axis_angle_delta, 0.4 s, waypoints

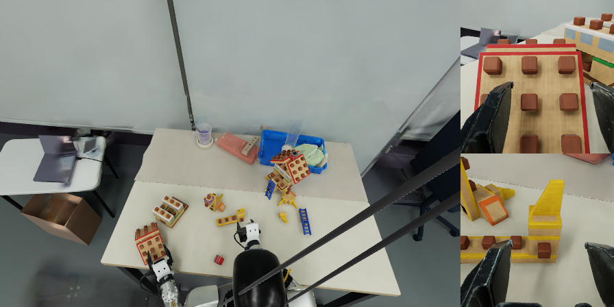R 325 -5 73, 93 25 -29, 26 -97 1, 54. L 203 347 68, 87 50 3, 50 -87 -1, 54. Camera -103 78 1016, 66 -1 -75, 2 -100 3

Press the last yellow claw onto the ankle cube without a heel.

right position: 5.0 1.5 -1.3; rotation: 0.46 -0.89 -0.03 1.2; gripper: 5.3
left position: 0.0 0.0 0.0; gripper: 5.3
